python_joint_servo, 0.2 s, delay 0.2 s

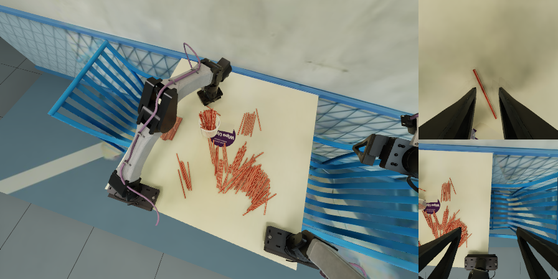R joints -12 75 91 -80 -5 -11, 275 -356 317, 46 -1 -89, 0 -100 1, 90. L joints -21 146 127 -64 -11 -67, 494 153 34, 17 13 -98, 73 -69 4, 35. Camera 40 12 699, 36 11 -93, 29 -96 0
right.servo_j([-0.215, 1.305, 1.594, -1.388, -0.091, -0.197])
right.gripper.move(0.090)
left.servo_j([-0.365, 2.557, 2.214, -1.117, -0.185, -1.174])
left.gripper.move(0.035)

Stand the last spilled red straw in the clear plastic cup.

left.servo_j([-0.355, 2.585, 2.213, -1.126, -0.190, -1.178])
left.gripper.move(0.036)
